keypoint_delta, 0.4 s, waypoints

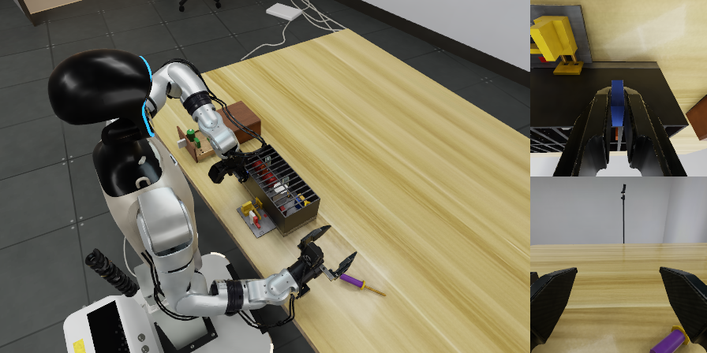R 167 676 386, 80 -17 58, 59 2 -81, 78. L -59 716 605, 23 96 14, -54 1 84, 8. Camera 790, 0 76 65, 100 0 0

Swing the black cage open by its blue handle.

R500500500500500500500500500 L507484503515497500507497512
